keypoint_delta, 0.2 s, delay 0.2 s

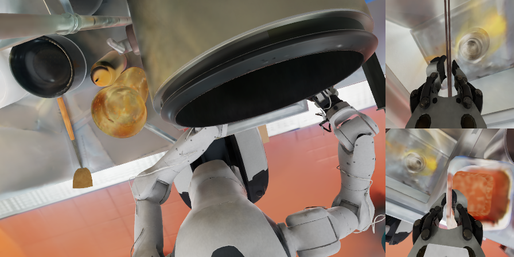R 414 958 -190, -36 78 51, 70 -14 70, 13. L 80 1091 -227, 2 91 42, 100 0 -4, 12. Camera 1059, 1 93 -37, 100 -1 0

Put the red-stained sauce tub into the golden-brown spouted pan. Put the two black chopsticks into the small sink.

R500500500509498509491502491 L501546502488500499512501497
